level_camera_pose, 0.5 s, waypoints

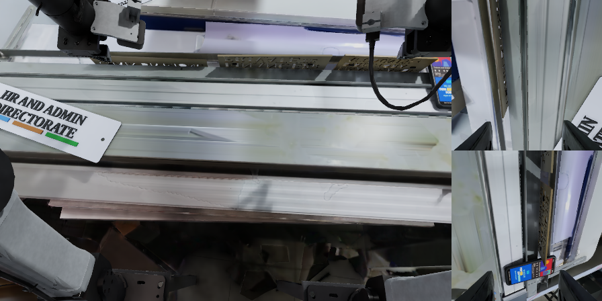R 271 308 329, 8 90 43, 6 -43 90, 48. L -243 362 397, 0 93 37, -7 37 -93, 50. Camera 551, -3 91 42, 100 4 0
R568577332508590543506457590048 L439591349500593537493537407050

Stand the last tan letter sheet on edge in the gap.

R568577332508590543506457590047 L439589349500593537494537407050
